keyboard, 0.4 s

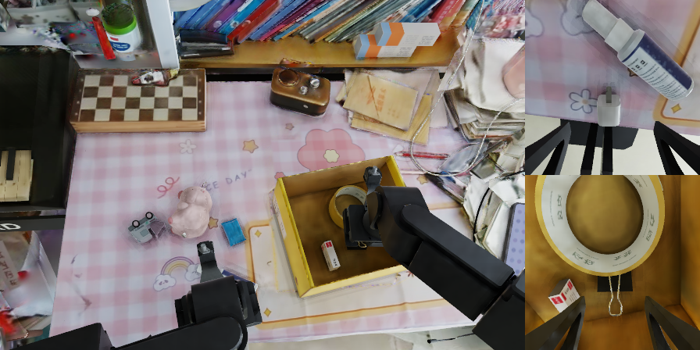R 253 719 211, 1 100 -3, 100 -1 -1, 59. L -16 718 68, 0 100 -1, 97 0 25, 81. Camera 772, 7 90 42, 100 -8 0

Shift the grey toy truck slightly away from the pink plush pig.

R> a23 r97 s13 i1 q1 z2 L> a40 r34 w50 k1 q9 l5
